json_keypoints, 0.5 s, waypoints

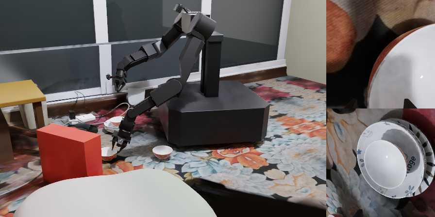R 582 -207 240, 26 53 -80, -34 -73 -59, 27. L 605 329 60, 40 -6 -92, 90 -15 40, 35. Base. Camera 579 1967 890, -13 -93 -34, -99 14 0
{"right": {"points": [551.1, -271.1, 336.5, 590.4, -189.7, 254.1, 574.2, -224.2, 225.9]}, "left": {"points": [556.8, 335.8, 169.8, 629.4, 324.4, 71.1, 579.8, 332.9, 48.9]}, "base": [0.0, 0.0, 0.000]}

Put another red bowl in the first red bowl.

{"right": {"points": [551.2, -271.0, 336.5, 590.6, -189.2, 254.4, 574.0, -224.5, 225.6]}, "left": {"points": [554.1, 338.3, 159.5, 608.6, 330.3, 52.4, 590.4, 333.2, 44.8]}, "base": [0.0, 0.0, -0.001]}
